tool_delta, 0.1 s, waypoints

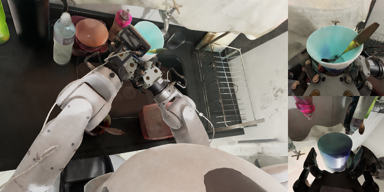R 198 505 302, -72 -4 69, -69 12 -71, 121. L 200 438 303, 58 3 81, 81 4 -58, 103. Camera 720, 41 86 29, 90 -43 0

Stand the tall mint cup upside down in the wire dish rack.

R499500508500500500448 L501500499500500500459
